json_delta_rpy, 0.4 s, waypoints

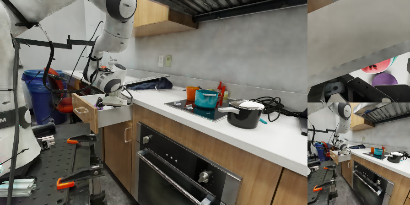R 297 522 -113, -18 44 -88, -98 -4 19, 89. Camera 214 -458 229, 37 89 -27, 93 -37 6

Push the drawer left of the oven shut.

{"arm": {"position": {"x": 4.5, "y": -66.3, "z": 84.0}, "rotation": {"roll": -1.5, "pitch": -5.5, "yaw": 12.9}, "grip": 0.55}}
